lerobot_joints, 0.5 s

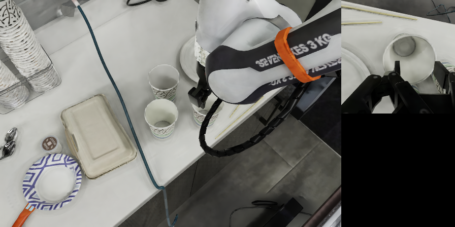R joints 2 6 9 -139 0 144 0, 476 98 145, -2 0 -100, -19 98 1, 53. Camera 238 399 777, 37 -28 -89, -62 -78 -1
{"j1.pos": 2.4, "j2.pos": 5.6, "j3.pos": 8.9, "j4.pos": -139.0, "j5.pos": -0.4, "j6.pos": 144.4, "j7.pos": -0.3, "grip.pos": 60}

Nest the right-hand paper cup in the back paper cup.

{"j1.pos": 2.2, "j2.pos": 5.1, "j3.pos": 8.6, "j4.pos": -139.8, "j5.pos": -1.3, "j6.pos": 145.5, "j7.pos": -0.8, "grip.pos": 61}
